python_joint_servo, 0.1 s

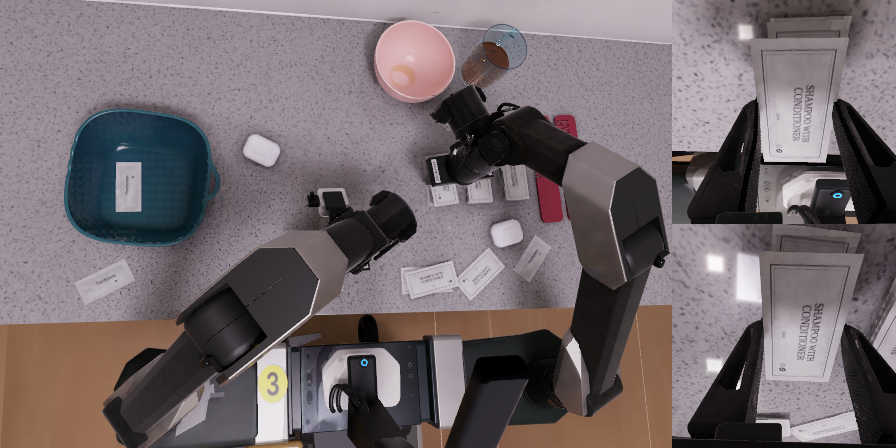R joints 27 128 -93 47 -3 19, 349 -154 37, 0 -1 -100, 16 -99 1, 46. L joints -54 120 -74 40 6 -57, 204 63 44, -2 0 -100, 6 -100 0, 46. Camera 152 197 857, 14 -18 -97, -2 -98 18
right.servo_j([0.478, 2.227, -1.618, 0.823, -0.046, 0.323])
right.gripper.move(0.046)
left.servo_j([-0.946, 2.095, -1.296, 0.704, 0.099, -0.986])
left.gripper.move(0.046)

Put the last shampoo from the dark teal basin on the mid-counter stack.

right.servo_j([0.471, 2.241, -1.621, 0.812, -0.044, 0.369])
right.gripper.move(0.035)
left.servo_j([-0.955, 2.108, -1.292, 0.672, 0.102, -0.994])
left.gripper.move(0.020)
